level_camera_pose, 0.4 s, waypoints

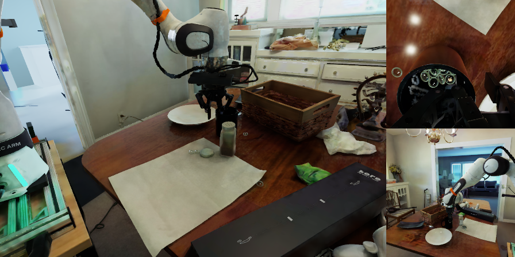R 62 312 692, -1 100 0, -94 -1 35, 34. Camera 382, -3 46 89, 100 6 0
R515578423499600500406499535034

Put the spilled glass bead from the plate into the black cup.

R518560423498600499410499544034
